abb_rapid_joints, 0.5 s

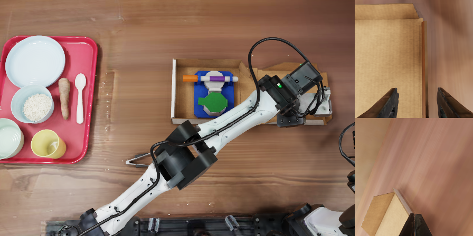R joints -56 86 17 36 -38 38, 260 -459 88, 87 -22 -44, -49 -40 -78, 0. L joints -58 152 137 -48 18 32, 297 -290 68, -1 -55 -84, -100 4 -1, 36. Camera 45 44 905, 29 0 -96, -2 -100 -1
T_ROB_R: MoveAbsJ [-55.7,85.9,16.8,36.2,-37.8,38.4], vmax, fine, tool0;
T_ROB_R: g_MoveTo 0.0;
T_ROB_L: MoveAbsJ [-58.2,151.9,137.5,-48.0,18.0,31.9], vmax, fine, tool0;
T_ROB_L: g_MoveTo 35.5;

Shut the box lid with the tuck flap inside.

T_ROB_L: MoveAbsJ [-58.2,152.4,134.5,-46.1,17.9,32.0], vmax, fine, tool0;
T_ROB_L: g_MoveTo 21.6;
